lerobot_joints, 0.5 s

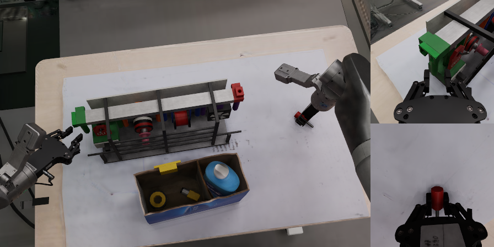R joints 63 35 -73 -36 11 44 60, 534 -391 15, 7 6 -100, 65 -76 0, 18. L joints -35 65 62 -93 -60 2 -16, 512 212 144, 67 -61 -42, -67 -74 -1, 24. Camera 175 -16 1030, 35 -5 -93, -13 -99 0
{"right_j1.pos": 63.1, "right_j2.pos": 35.3, "right_j3.pos": -73.2, "right_j4.pos": -36.0, "right_j5.pos": 11.2, "right_j6.pos": 43.6, "right_j7.pos": 59.9, "right_grip.pos": 25, "left_j1.pos": -35.0, "left_j2.pos": 65.5, "left_j3.pos": 62.2, "left_j4.pos": -93.3, "left_j5.pos": -59.8, "left_j6.pos": 2.4, "left_j7.pos": -16.4, "left_grip.pos": 34}

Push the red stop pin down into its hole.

{"right_j1.pos": 59.3, "right_j2.pos": 48.4, "right_j3.pos": -65.5, "right_j4.pos": -57.3, "right_j5.pos": 19.0, "right_j6.pos": 46.2, "right_j7.pos": 55.8, "right_grip.pos": 0, "left_j1.pos": -35.0, "left_j2.pos": 65.5, "left_j3.pos": 62.2, "left_j4.pos": -93.3, "left_j5.pos": -59.8, "left_j6.pos": 2.4, "left_j7.pos": -16.4, "left_grip.pos": 34}
